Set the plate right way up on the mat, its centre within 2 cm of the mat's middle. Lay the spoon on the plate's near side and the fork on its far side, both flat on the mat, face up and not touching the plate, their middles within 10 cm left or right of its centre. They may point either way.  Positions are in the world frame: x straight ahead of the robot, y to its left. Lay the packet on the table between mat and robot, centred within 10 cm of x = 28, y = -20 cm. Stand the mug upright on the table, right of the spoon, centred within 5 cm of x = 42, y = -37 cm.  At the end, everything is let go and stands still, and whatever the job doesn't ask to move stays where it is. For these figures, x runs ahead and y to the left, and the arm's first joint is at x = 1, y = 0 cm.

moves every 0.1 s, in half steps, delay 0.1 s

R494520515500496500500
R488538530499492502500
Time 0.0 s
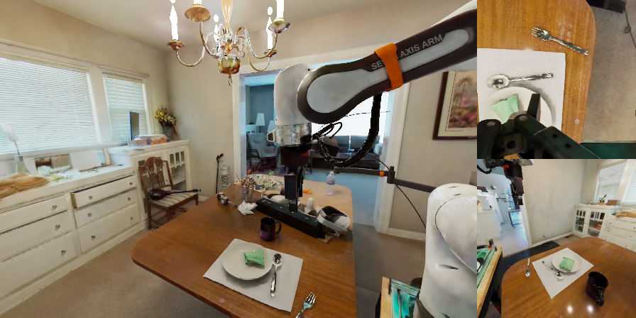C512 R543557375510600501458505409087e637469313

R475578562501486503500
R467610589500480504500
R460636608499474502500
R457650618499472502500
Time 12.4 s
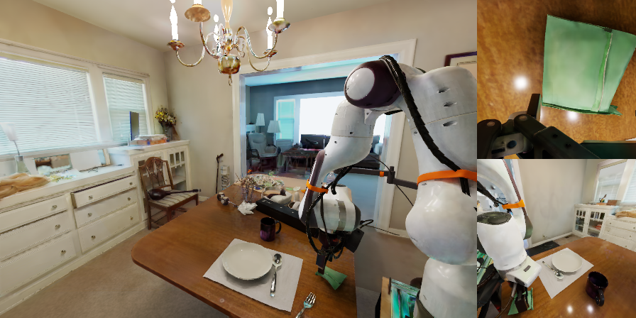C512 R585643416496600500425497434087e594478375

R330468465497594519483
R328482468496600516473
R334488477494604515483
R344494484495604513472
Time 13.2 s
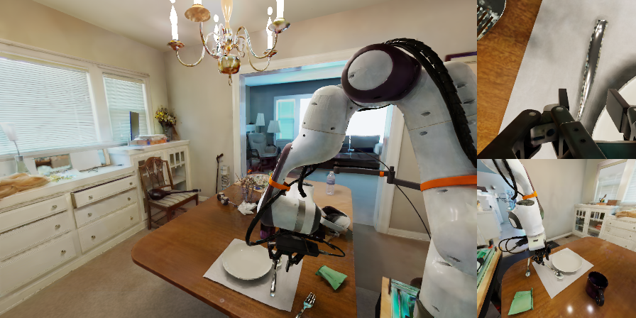C512 R538638408484599505403483519031e578478365

R483526509496526503500
R498516512499514502500
R500508509500510500500
R498504503
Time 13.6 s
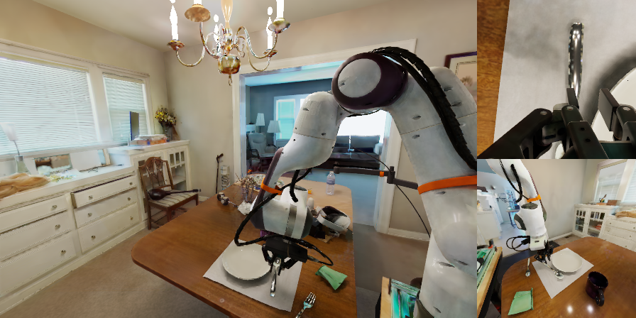C512 R537641409484599505405483528027e574481366

R496502500
hold
hold
hold
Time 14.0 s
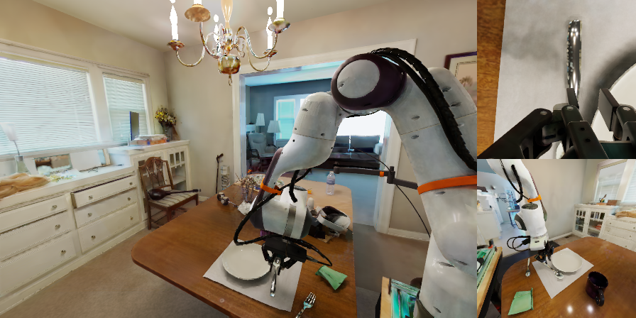C512 R536641409484599506406483530027e574481367

hold
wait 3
R500504500
R501510498497498501500
R501514498
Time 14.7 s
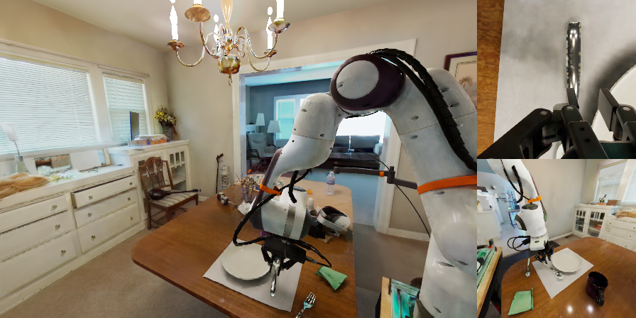C512 R536642409484599506406483530027e574482367

R503518499
R503522502
R503524502497494501500
R503526504497492501500
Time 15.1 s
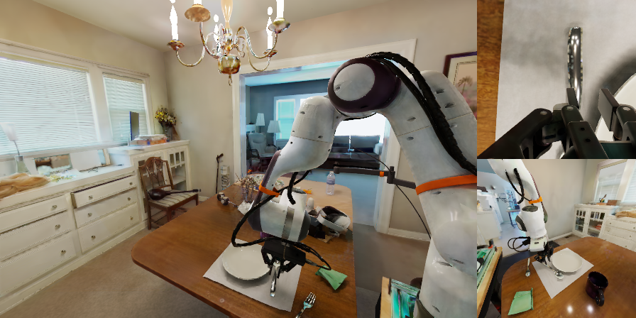C512 R536644408484599505407483532027e573483370

R502526505496492500500
R502524505496494500500
R502524505496494500500
R503522504494494499500
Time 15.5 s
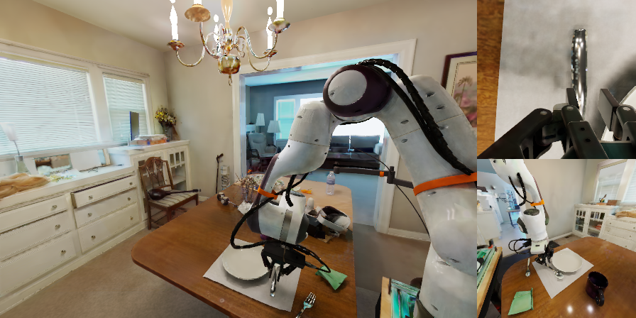C512 R536648408484599503406484532027e573486372

R504520505494494499500
R504520505491492500500
R501518503491492500500
R501516503491494500500
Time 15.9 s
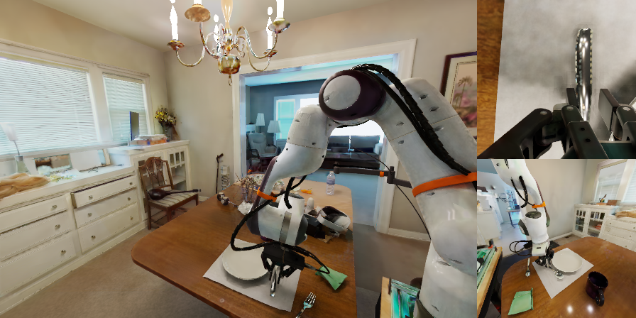C512 R536650408485599500406485531027e571488374

R500514500491496500500
R501510498491496500500
R501506498494496499500
R501504498496496500473
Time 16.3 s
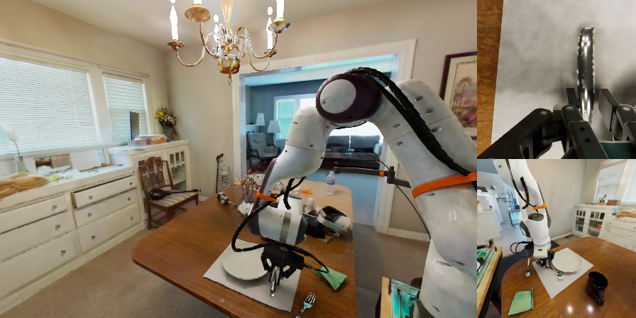C512 R536652408485599498406486531027e571488374

R501502498496496500473
R501502498496496500477
R501502498496496500485
R501502498498498499485
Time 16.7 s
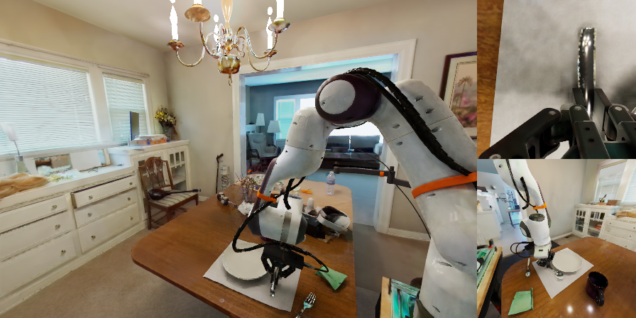C512 R536652408485599497406486530016e570489374

R503502499498498499485
R505492496497498501490
R506482494498498503490
R506468494497500505490
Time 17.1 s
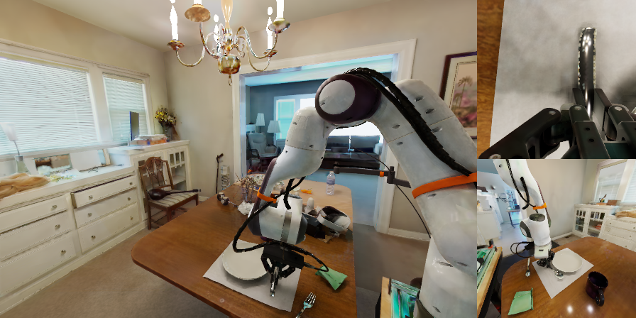C512 R536652408485599496406487530016e571488373

R506454494496500507490
R506436494496500507490
R508422493496500507490
R511432492497498505490
R511446488
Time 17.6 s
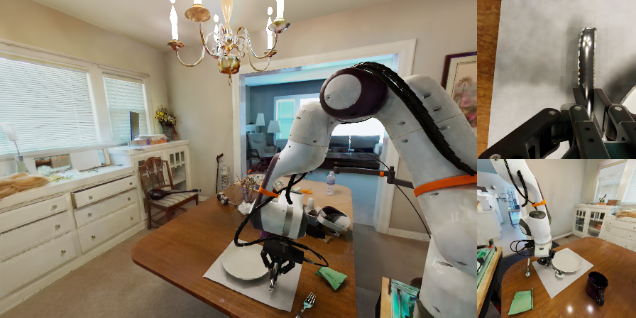C512 R535646409482598495406484531016e573485371

R510462485
R510474485
R510480487
R510482490
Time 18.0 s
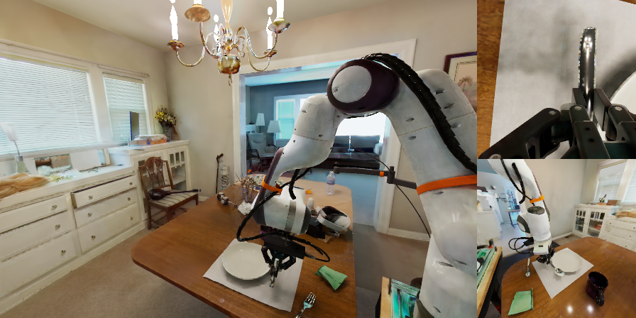C512 R536644409481598494406484530015e575482369

R508484493
R505486496
R502490497
R501496498
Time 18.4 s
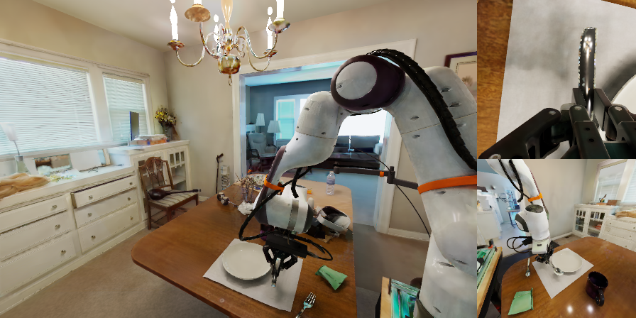C512 R537642408481598494406484530015e576480367

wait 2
R499504502
R497504501
R497504501
R498504503
R498504503
R498504503
R498504503
R519506490497510494490
R540510477493518487490
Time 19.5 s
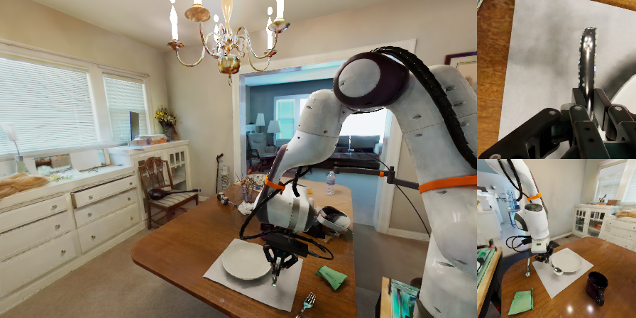C512 R537641407481598494406484531015e576480366

R556520465494522483490
R563528457495522481490
R546532466497516485490
R529532482500510488490
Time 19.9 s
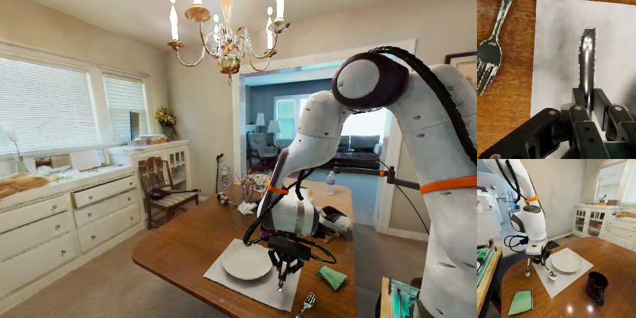C512 R544644402488599491409493541015e575480365

R515534497501504489490
R510536506503502490490
R506536510502500492490
R502538513504500493490
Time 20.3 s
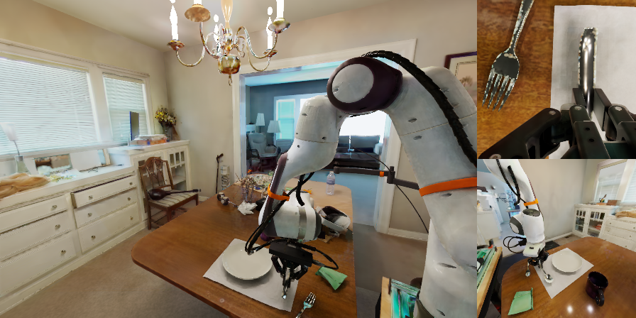C512 R546648400492599490410497543015e572482366

R499530513503500495490
R499522513505500496490
R500514512
R500510512
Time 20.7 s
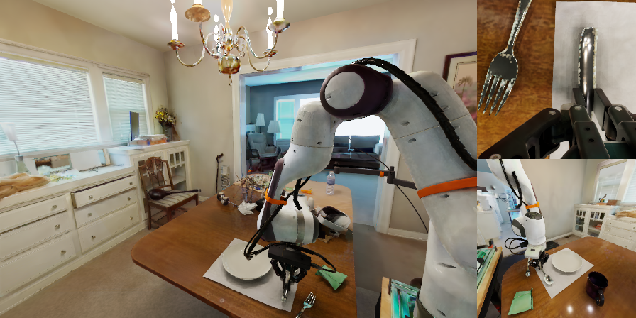C512 R546651400494599490410499543015e570484367

R501508510
R501508510
R501508507
R500506504
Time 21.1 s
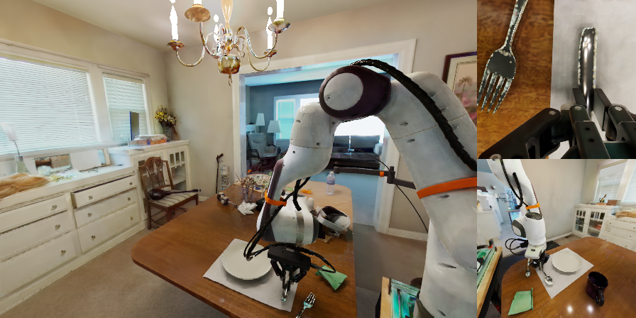C512 R546651401494599491410498543015e569485368

R501504503
hold
hold
hold
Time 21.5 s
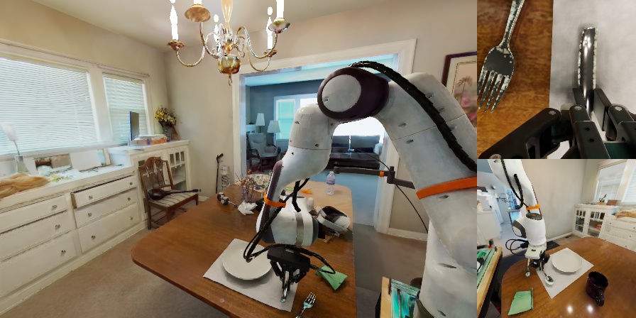C512 R546652402495600492410499543015e569485368

hold
R500500500500500500514
R500498500500500500513
R500498500500500500513
hold
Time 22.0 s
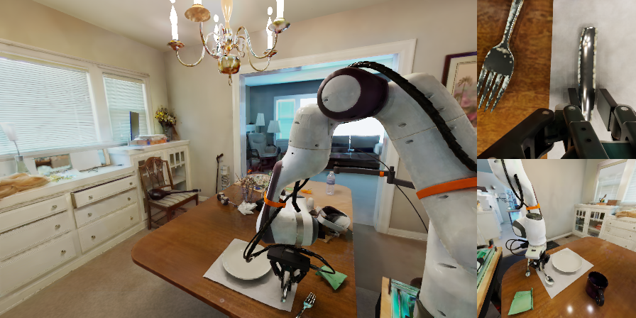C512 R546652402495600492410499543029e569486368

R498488499497500501500
R499480497
R499468497495500502500
R498456492493500505500
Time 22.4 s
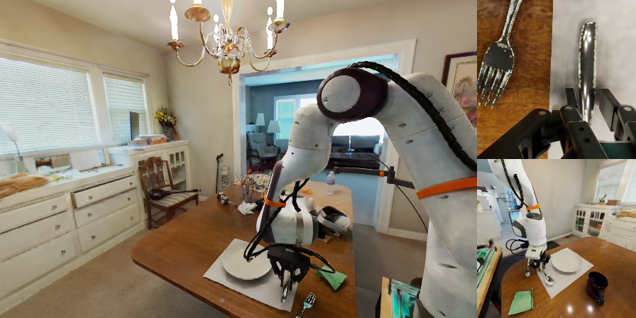C512 R547652403495600492410499543028e569485367

R491446491493498505500
R488440489493494505500
R483442486492490502500
R478444481491488500500
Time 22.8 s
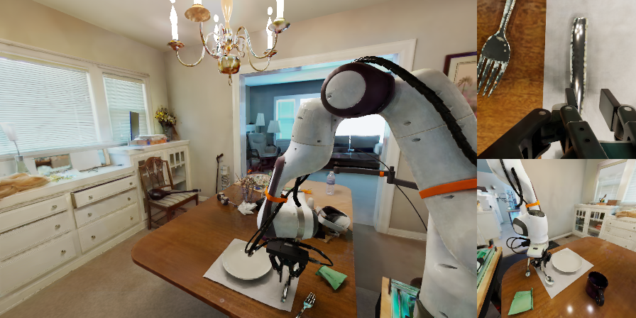C512 R545647405494599490409499541028e570482364

R474446481490484497500
R469446481490482497500
R431454492488460484500
R394462501487440474500
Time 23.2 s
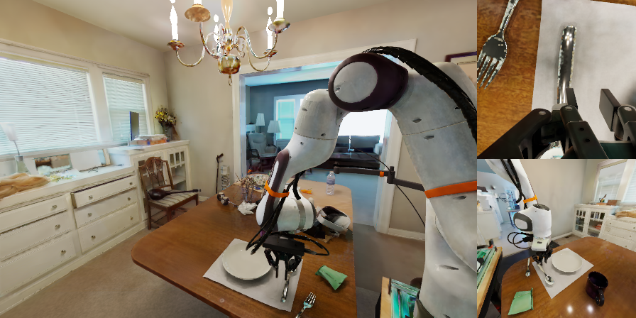C512 R540641404499599487405503531028e570480360

R358472513489422462500
R337486522493412455500
R333504533507406442500
R333516542522404432500
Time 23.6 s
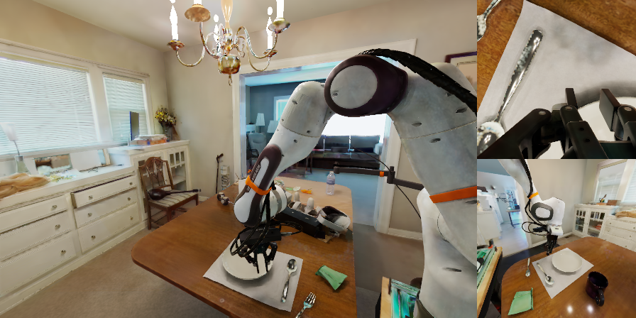C512 R518635404522597488403521488028e561486354

R333522549537404429500
R329520552548406430500
R358528549548424442500
R388532545546442455500
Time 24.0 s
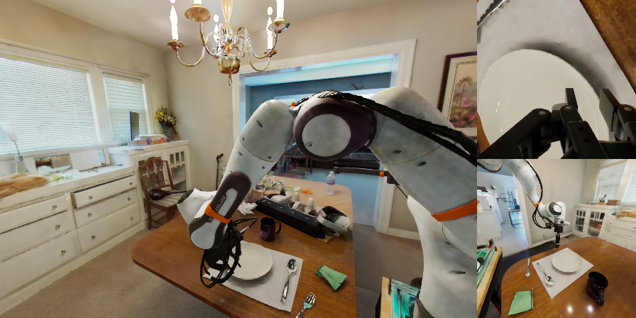C512 R494636408549584524430554454028e544503346

R436526542532466472500
R471514539519484483500
R494498536509496489500
R504486530504500493500
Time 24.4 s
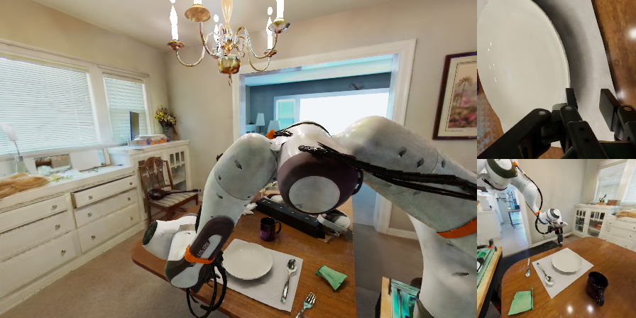C512 R485642410552574543443567453028e535517340

R505482519
R506486510
R507492504
R504496500
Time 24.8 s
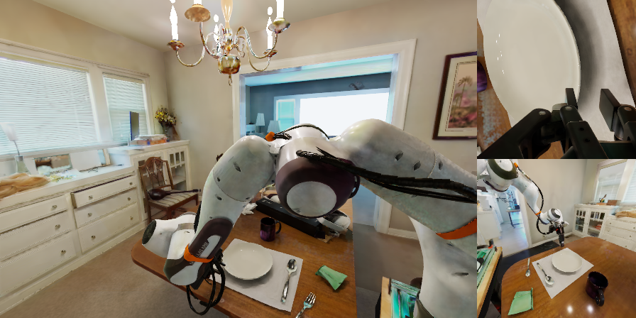C512 R485639413553572544444569455028e535518340

R504500497
R502502497
R500502496
R500502496
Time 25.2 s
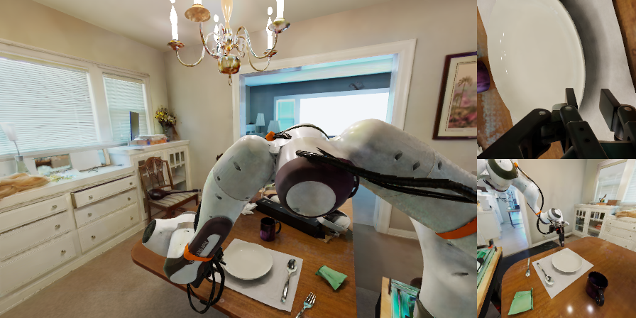C512 R486639413554572543445569454028e535518340

R500502496
hold
hold
hold
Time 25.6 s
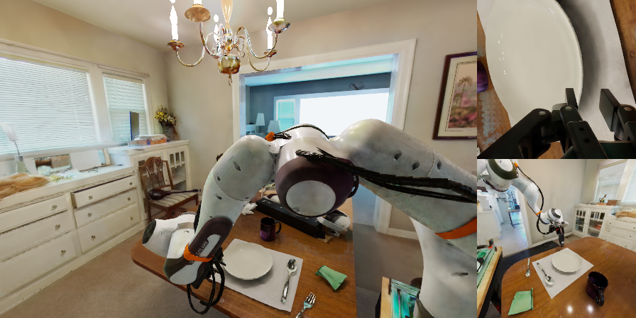C512 R486640413554572543445569453028e535518341

hold
R509510505
R517522510503500499500
R523530513
R525538516
R523542517
R522542519
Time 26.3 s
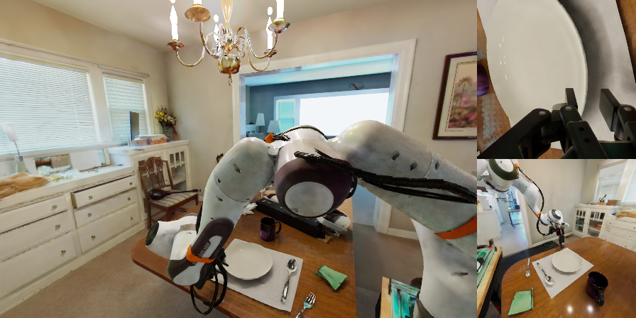C512 R489643415555571543446570453028e535519342

R520538518
R520534518504500505500
R513526514504500505500
R507518508504500505500
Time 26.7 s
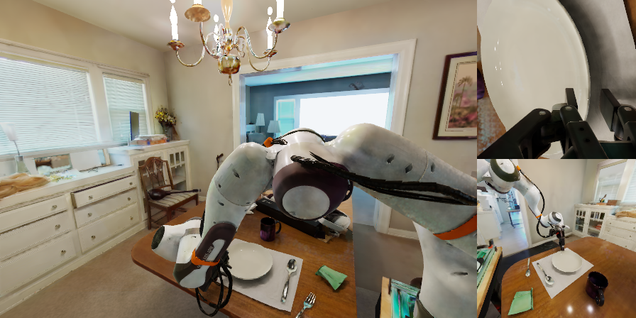C512 R492647417555571543446570453028e535520343

R503512506504500505500
R500510504504500505500
R500510504504500505472
R503508504504500505472
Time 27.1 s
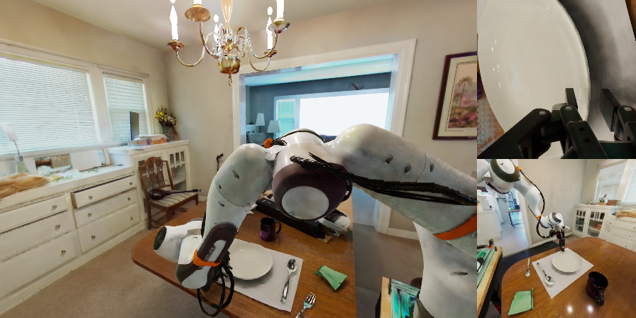C512 R492648417554572543446569453024e534521343

R504506505505500503476
R503502504503500502486
hold
hold
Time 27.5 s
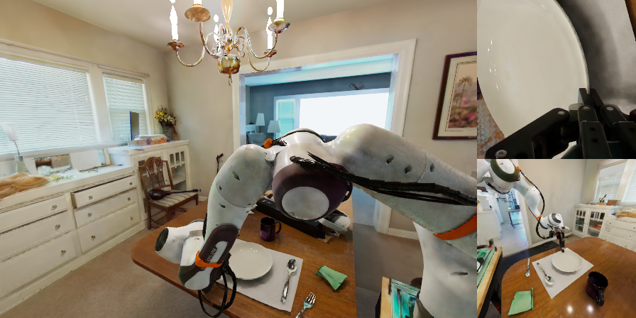C512 R492648417554572544445569454003e534521343

R500488500504500497500
R502476501506500494497
R502464501507500492497
R502456501508500490497
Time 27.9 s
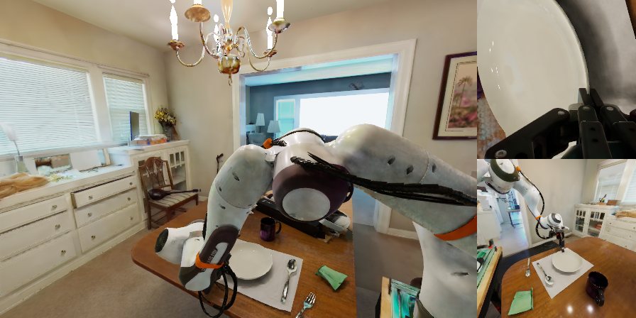C512 R492648417553571545445570455004e534520342

R502458501505502491497
R502462501505502491497
R503468502502502492497
R503468502502502492497
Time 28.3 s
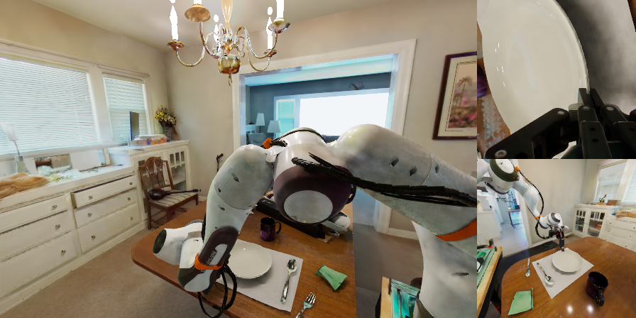C512 R492647417554570546446571455004e534520340

R503468504502502492497
R503468504502502492497
R501472503501502494497
R500480500
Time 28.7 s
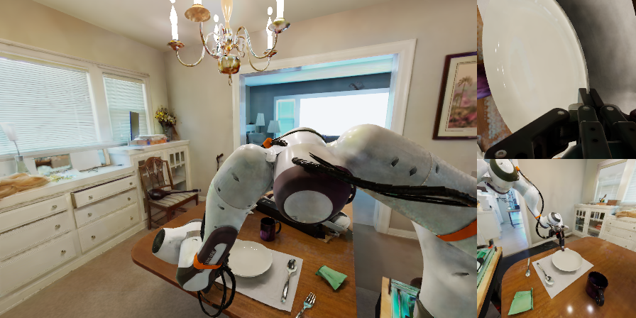C512 R492644418556569547447573457004e534520340

R501488498
R503494499
hold
hold
